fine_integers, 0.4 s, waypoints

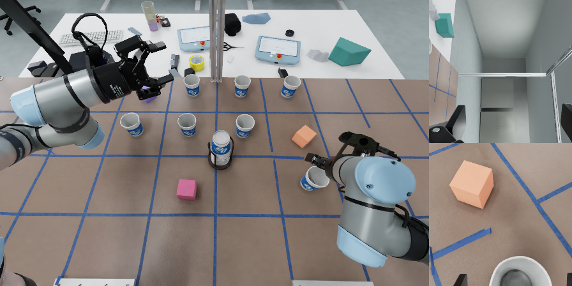R 445 -364 157, 44 -24 -87, -48 -88 1, 87. L 605 116 428, 51 -86 0, 0 0 100, 88. Camera 201 0 734, 49 0 -87, 1 -100 0
44467,-36377,15709,28239,-7159,7540,8698,60525,11567,42777,15328,4222,4182,8760

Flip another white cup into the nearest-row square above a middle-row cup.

50997,-21119,19355,29519,-3677,7762,8727,60592,11600,42779,15358,4241,4185,8755
